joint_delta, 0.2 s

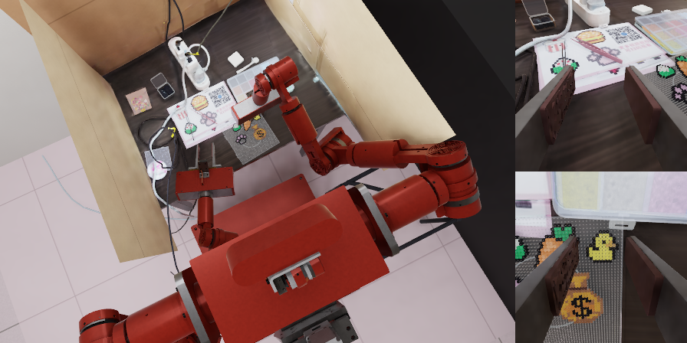R joints -65 115 83 -90 -22 112 3, 419 -139 24, 9 1 -100, 7 -100 0, 35. L joints -60 -106 152 -111 66 49 -34, 376 57 67, 84 -32 -43, -35 -94 1, 38. Camera 72 25 1142, 16 -7 -99, -43 -90 0

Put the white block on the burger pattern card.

R501500492482500511501499 L500500500500500500500499
